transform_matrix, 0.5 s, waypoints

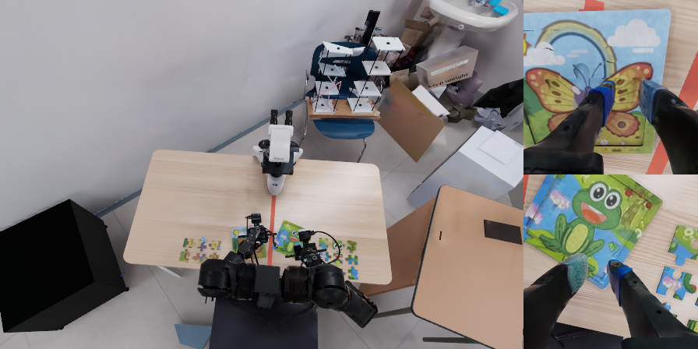R 197 -133 95, 49 11 -87, 23 -97 1, 20. L 245 62 25, 22 5 -97, 15 -99 -2, 20. Camera -101 25 1319, 46 3 -89, 7 -100 1
right matrix: 0.842 0.231 0.488 0.197 0.204 -0.973 0.108 -0.133 0.499 0.009 -0.866 0.095; gripper: 0.020
left matrix: 0.964 0.152 0.218 0.245 0.144 -0.988 0.051 0.062 0.223 -0.018 -0.975 0.025; gripper: 0.020

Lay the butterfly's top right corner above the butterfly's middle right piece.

right matrix: 0.840 0.229 0.493 0.197 0.200 -0.974 0.111 -0.133 0.505 0.005 -0.863 0.095; gripper: 0.021
left matrix: 0.967 0.153 0.203 0.240 0.148 -0.988 0.038 0.059 0.206 -0.007 -0.978 0.019
